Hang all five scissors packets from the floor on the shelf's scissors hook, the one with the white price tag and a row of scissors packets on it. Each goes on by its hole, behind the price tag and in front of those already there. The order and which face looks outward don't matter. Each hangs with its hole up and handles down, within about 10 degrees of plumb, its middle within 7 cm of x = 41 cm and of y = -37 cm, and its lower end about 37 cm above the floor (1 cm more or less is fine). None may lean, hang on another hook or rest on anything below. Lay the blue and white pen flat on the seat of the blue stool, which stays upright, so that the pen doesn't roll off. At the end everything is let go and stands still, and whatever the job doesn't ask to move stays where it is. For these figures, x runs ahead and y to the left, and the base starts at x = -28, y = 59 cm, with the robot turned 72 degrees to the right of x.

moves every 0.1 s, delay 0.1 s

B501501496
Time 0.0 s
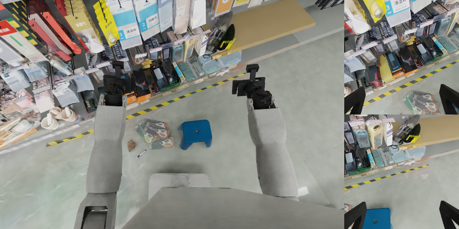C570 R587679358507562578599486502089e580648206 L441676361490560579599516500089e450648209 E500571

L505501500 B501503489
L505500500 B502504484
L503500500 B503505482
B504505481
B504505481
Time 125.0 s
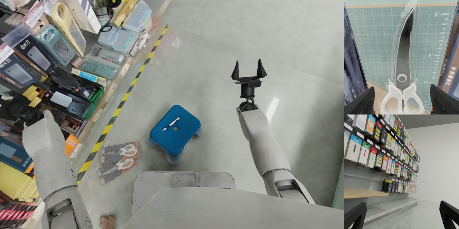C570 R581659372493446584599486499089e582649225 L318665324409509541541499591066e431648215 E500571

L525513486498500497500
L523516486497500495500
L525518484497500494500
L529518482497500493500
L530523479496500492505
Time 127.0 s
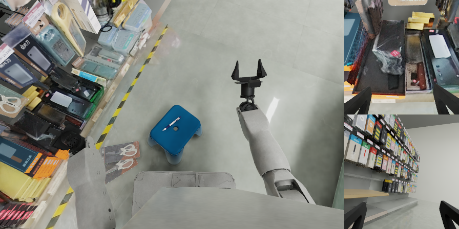C570 R581659372493446584599486499089e582649225 L367695297421550537542499591074e461648184 E500571

L516520488498499494500
L520527491498499491500e504499495
L521529491498498490500e502499495
L519534493498498489500
L513537496498497489500
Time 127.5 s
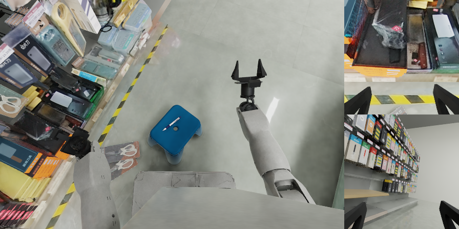C570 R581659372493446584599486499089e582649225 L376707293428561534539496592074e464648182 E500571

L513539499499496488500
L515537504500496488500
L517536505500496487500e497504513
L516534504500496488500e494504511
L515535501499496488500
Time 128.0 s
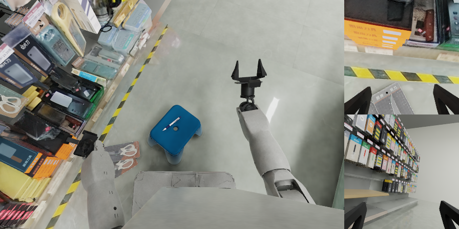C570 R581659372493446584599486499089e582649225 L384726292441576528531490595074e466649188 E500571

L513534501499495488500
L514530502499495489500
L518530503500495489500e498503514
L521534501499494487500e497503513
L517530499498495489500
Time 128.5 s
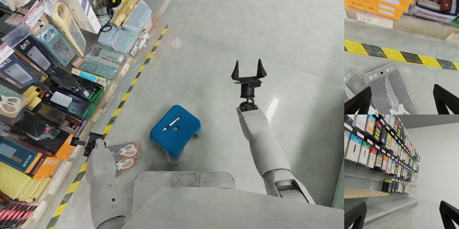C570 R581659372493446584599486499089e582649225 L389739291453586522521486597074e465650194 E500571

L516527501499494489500
L517529500499493488500
L516525501499494490500e496503513
L520526500498494489500e495502512
L522528499498492487500
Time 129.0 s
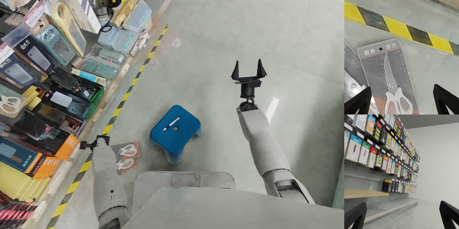C570 R581659372493446584599486499089e582649225 L397753291469594516508486599074e465651201 E500571

L513522497498493491500
L513517501499494492500
L515517501499494491500
L517518501499494490500e494502511
L511512501499496494500e492501504
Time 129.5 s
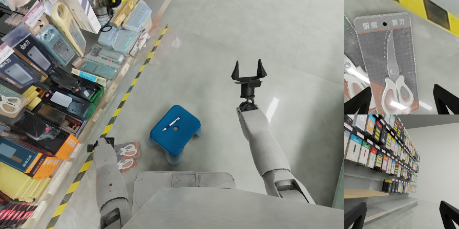C570 R581659372493446584599486499089e582649225 L404763289483598510494488599074e465651207 E500571

L508510499499497496500
L503509497499496496500
L503508498499495496500
L505507501499497496500
L506506502500497497500e493501502
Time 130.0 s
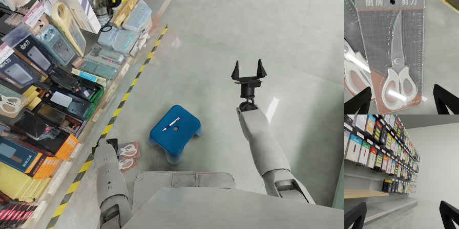C570 R581659372493446584599486499089e582649225 L409768288491599508487491599074e463651210 E500571

L506506501500497497500e492501500
L502506498499498497500
L501507496498497497500
L501505497
L501501502
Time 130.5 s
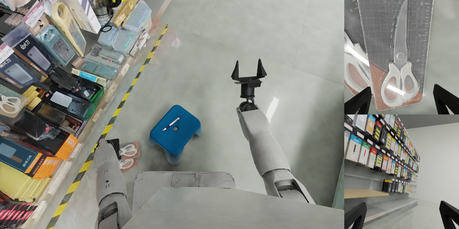C570 R581659372493446584599486499089e582649225 L412771287496600506482493598074e461651211 E500571

L500499503
L500500503
L500500502
hold
hold
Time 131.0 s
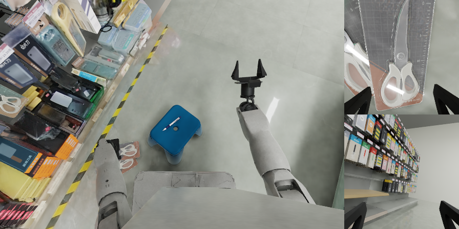C570 R581659372493446584599486499089e582649225 L412771287497600506482493598074e461651213 E500571

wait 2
L500505501499500500500
L500510501497500499500
L498518502494500499500
L496523504492501498500
L495515505495501499500
L494512507496500500500
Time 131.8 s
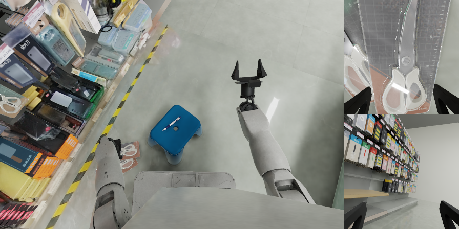C570 R581659372493446584599486499089e582649225 L412778287500600498481502598074e457651221 E500571

L495514504495500500500
L498518498493501499500
L497510503497501499500
L495507506499500500500
L496508503
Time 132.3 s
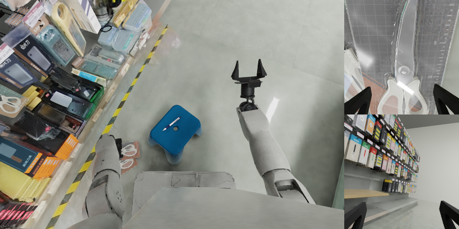C570 R581659372493446584599486499089e582649225 L412784288502600491481509598074e450649233 E500571

L498509499498500500500
L499507499
L498507500
L498508500
L498507499
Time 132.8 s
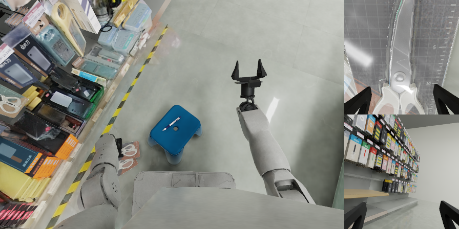C570 R581659372493446584599486499089e582649225 L412787289502599490481511598074e447647239 E500571

L497504500
L497502500
L498501500
hold
L499501499
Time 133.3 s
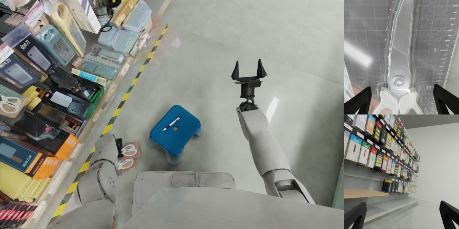C570 R581659372493446584599486499089e582649225 L411788289502599489481511598074e445645243 E500571

hold
L500502498
hold
L499502499499500500496
L499502497
L498501499500500500463
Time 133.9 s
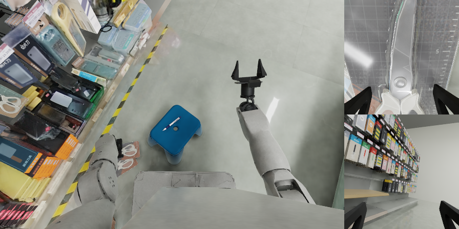C570 R581659372493446584599486499089e582649225 L411789288502599489481511598072e445645243 E500571

L499501500500500500466
L499501500500500500480
L499501501500500500486
L499501499500500500486
L499501499500500500486
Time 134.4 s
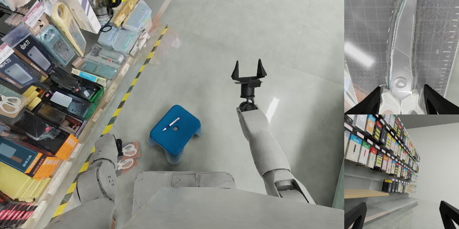C570 R581659372493446584599486499089e582649225 L411789288502599489481511598051e445645243 E500571

L500497500
L500492501
L500486501503500502490
L502483500506500503490
L508482497508500503490
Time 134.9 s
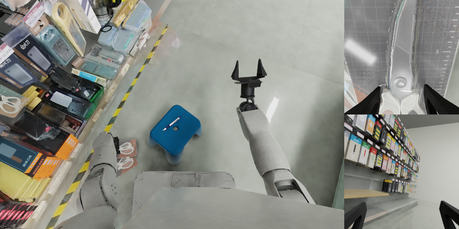C570 R581659372493446584599486499089e582649225 L406782292496600494481505598051e449648235 E500571

L509482495507500503490
L506490494504500501490
L503497497
L502500501
L499498504
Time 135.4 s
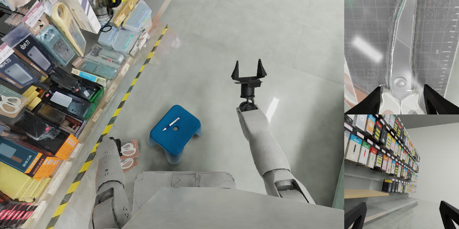C570 R581659372493446584599486499089e582649225 L411779288495600499482500598051e457651222 E500571

L499499504
L500500502
hold
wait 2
L499498499500501502490
L498495496500502503490
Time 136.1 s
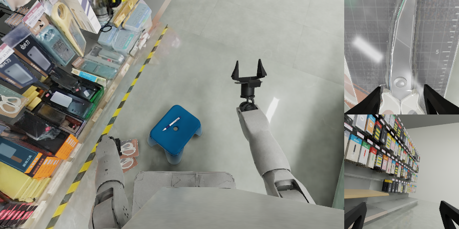C570 R581659372493446584599486499089e582649225 L410778290495600500482499598051e457651219 E500571

L495488488500505507490
L493485478499507511490
L492480470498508514490
L494476468498509516490
L491469472499509517490
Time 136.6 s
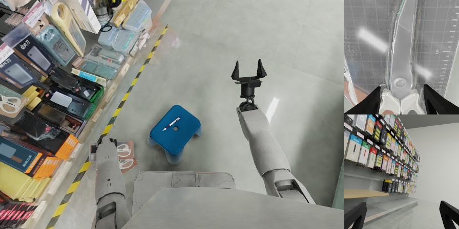C570 R581659372493446584599486499089e582649225 L405768286478598502493496600051e459651208 E500571

L488465476499509517490
L486461480500509517490e499494452
L486458483500509517490e498493454
L483454486500509517490
L481451488501508517490
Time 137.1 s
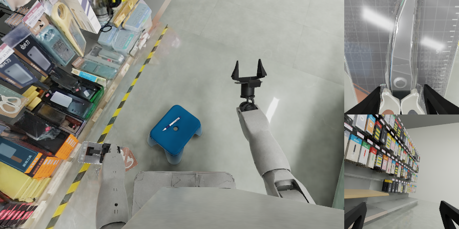C570 R581659372493446584599486499089e582649225 L402749279453588508511496599051e462649186 E500571

L481447493502508517490
L482445494502508517490
L484444498503509517490e507491473
L484443499503508516490e511491477
L485445500503506514490
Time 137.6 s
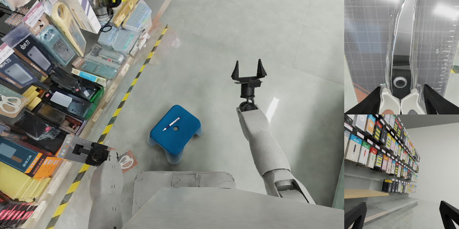C570 R581659372493446584599486499089e582649225 L391721278431570520526498596051e460644171 E500571

L490446503503507513490
L487445504503507513490e505493484
L481442504503506514490e508495487
L478446507504504513490
L485453514504505510490
